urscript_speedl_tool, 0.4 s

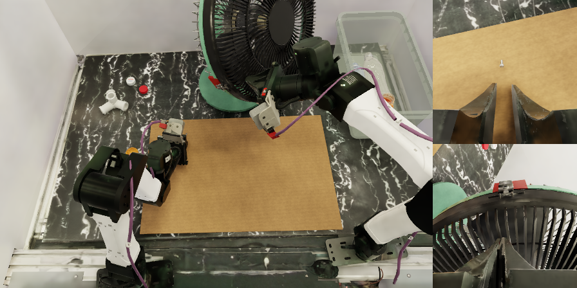R 48 640 539, -85 45 27, -41 -89 20, 0. L -152 920 542, 25 31 92, 96 0 -26, 15. Camera 942, -4 86 50, 100 5 0

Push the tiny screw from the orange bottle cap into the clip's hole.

speedl(in_tool([0.000, 0.000, 0.000, 0.00, 0.00, 0.00]), a=5) # right
rq_move(255) # right
speedl(in_tool([-0.018, 0.002, 0.005, 0.00, 0.10, 0.01]), a=5) # left
rq_move(212) # left
